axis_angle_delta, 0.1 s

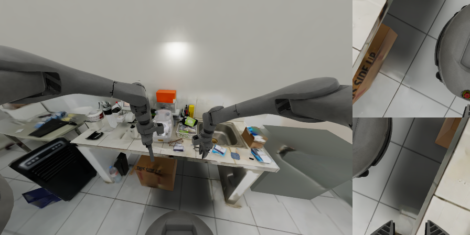R 515 -165 76, 0 0 -100, 96 28 0, 31. L 466 189 175, 0 0 -100, -94 -34 0, 119. Base. Camera 52 24 712, 84 1 -55, 1 -100 0

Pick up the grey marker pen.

right position: 0.0 0.0 0.0; rotation: 0.52 -0.05 -0.85 0.1; gripper: 3.1
left position: 0.0 0.0 0.0; rotation: 0.86 -0.17 -0.49 0.1; gripper: 11.9
base: 1.0 -0.3 0.2
